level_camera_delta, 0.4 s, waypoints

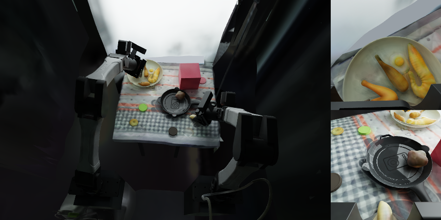R 167 837 431, -72 58 38, 47 0 88, 22. L -138 814 683, 35 76 55, 83 2 -55, 45. Camera 849, 2 87 49, 100 -2 0

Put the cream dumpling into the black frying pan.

R500500500500500500478 L502513495497501499512
